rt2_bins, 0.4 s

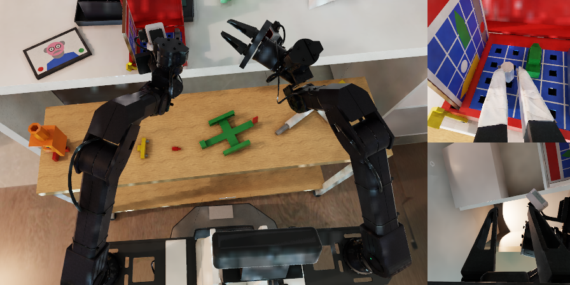R 515 -14 159, 52 82 25, -21 40 -89, 31. L 566 187 57, 91 31 -28, 29 -95 -9, 12. Camera 6 55 705, 38 -3 -93, -6 -100 0

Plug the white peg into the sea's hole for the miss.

0 128 128 128 128 128 128 174 127 128 124 128 128 126 255
